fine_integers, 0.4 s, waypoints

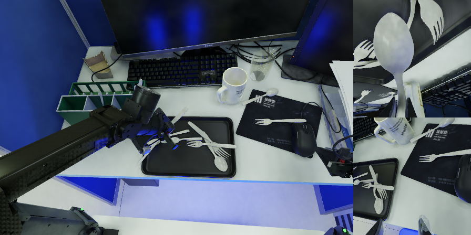R 208 -278 203, 67 45 -59, 16 -86 -48, 30. L 317 100 113, 42 -36 -83, 76 64 11, 10. Camera -2 3 723, 49 11 -87, 7 -99 -9
20844,-27781,20318,-24160,457,-9985,3044,31687,9954,11252,11246,23050,-1939,1012

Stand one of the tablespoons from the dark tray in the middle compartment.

20847,-27776,20326,-24164,460,-9986,3014,31607,9838,11507,11279,23047,-2067,0
